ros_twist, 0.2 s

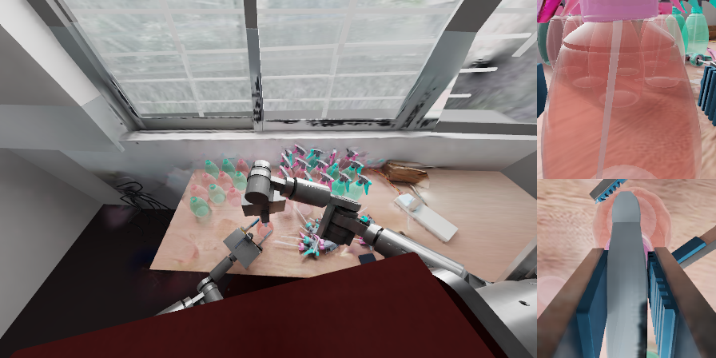R 320 -49 169, 0 -1 -100, 6 100 -1, 18. L 314 -39 92, 57 -82 0, -82 -57 -1, 74. Base. Head -11 51. Camera 60 -15 754, 61 -12 -78, -20 -98 0

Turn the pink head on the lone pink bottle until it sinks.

right_twist: {linear: {x: 0.000, y: 0.000, z: 0.000}, angular: {x: 0.00, y: 0.00, z: -0.02}}
right_gripper: {position: 0.005}
left_twist: {linear: {x: 0.004, y: 0.000, z: 0.003}, angular: {x: 0.02, y: 0.01, z: 0.01}}
left_gripper: {position: 0.074}
cmd_vel: {linear: {x: 0.000, y: 0.000}, angular: {z: 0.00}}
head: {pan: 0.00, tilt: 0.00}
